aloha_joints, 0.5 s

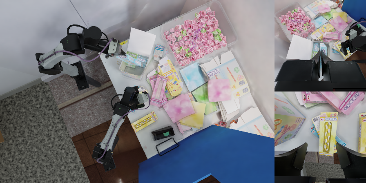R joints 48 113 97 -45 18 45, 337 24 140, 55 15 -82, 2 -99 -17, 86. L joints -4 82 112 -56 23 15, 357 230 433, 81 -44 -39, -51 -86 -7, 2. Camera 339 -25 1284, 2 6 -100, 94 -33 0
[-0.072, 1.429, 1.961, -0.969, 0.396, 0.263, 0.02, 0.840, 1.965, 1.693, -0.778, 0.316, 0.789, 0.99]

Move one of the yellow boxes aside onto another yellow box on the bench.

[-0.072, 1.429, 1.961, -0.969, 0.396, 0.263, 0.00, 0.842, 1.984, 1.694, -0.830, 0.329, 0.804, 1.00]
